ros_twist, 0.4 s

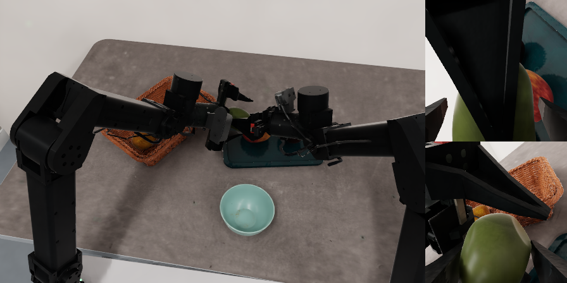R 412 6 134, 29 91 -28, 77 -40 -50, 61. L 432 0 125, 44 -80 -41, -47 19 -86, 84. Camera -135 -2 722, 62 8 -78, 13 -99 0

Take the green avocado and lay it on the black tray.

right_twist: {linear: {x: 0.003, y: 0.001, z: 0.000}, angular: {x: -0.02, y: -0.01, z: -0.03}}
right_gripper: {position: 0.020}
left_twist: {linear: {x: 0.000, y: 0.000, z: 0.000}, angular: {x: 0.01, y: -0.02, z: 0.00}}
left_gripper: {position: 0.088}
